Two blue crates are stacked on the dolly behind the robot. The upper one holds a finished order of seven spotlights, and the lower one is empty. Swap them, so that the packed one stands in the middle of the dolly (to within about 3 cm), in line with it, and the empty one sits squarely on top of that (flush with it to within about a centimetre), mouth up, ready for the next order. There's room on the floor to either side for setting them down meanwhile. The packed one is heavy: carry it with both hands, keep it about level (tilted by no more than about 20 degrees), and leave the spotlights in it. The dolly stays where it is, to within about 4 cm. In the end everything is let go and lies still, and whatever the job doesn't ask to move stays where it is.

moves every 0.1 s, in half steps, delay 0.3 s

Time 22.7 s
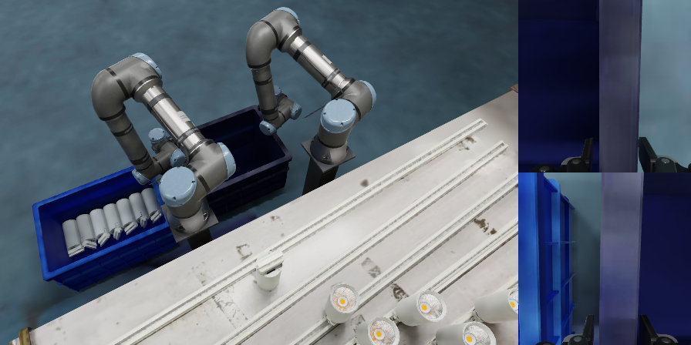C557 R390856479500600500588500547044 L517856547500600500588500547044

R499498497500500500492 L501498498500500500492
R499498497500500500492 L501496498500500500492
R499496497500500500488 L501494498500500500489
R501496498500500500489 L503494499
R501494498500500500493 L500492500500500500490
R500492500500500500493 L500492500500500500494
R499492502500500500493 L500492500500500500491
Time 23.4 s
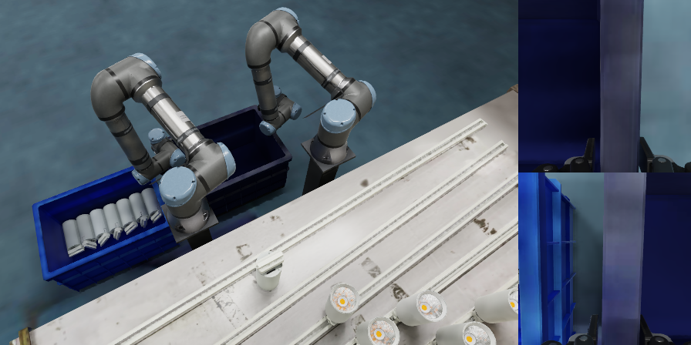C557 R390856479500600500588500547036 L517856547500600500588500547038

R499492502500500500493 L500492500500500500493
R499492502500500500483 L500492500500500500482
R499492502500500500484 L500492500500500500483
R501486503500500500473 L501486503500500500473
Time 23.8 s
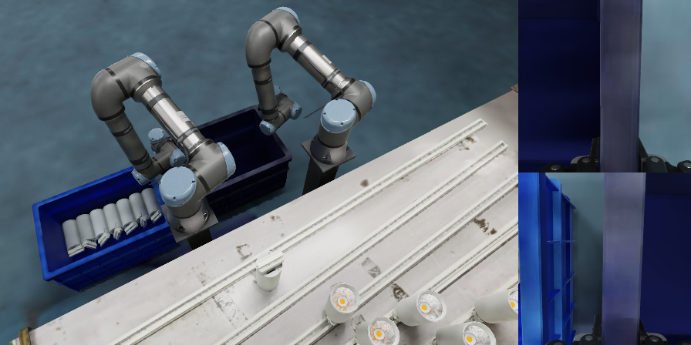C557 R390855478500600500588500547029 L517855547500600500588500547031

R500480504502500501473 L500480504500500500473
R517464514502500501473 L518462513500500500473
R535448523 L536448521
R577446542 L578444540
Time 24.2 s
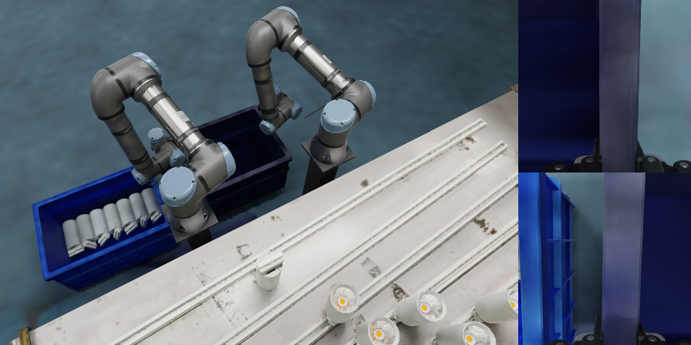C557 R390854478501600500588499547027 L518854547500600500588499547027

R614448559 L613448556
R652462576 L653460572
R680474588 L680472585
R699484596 L698482593
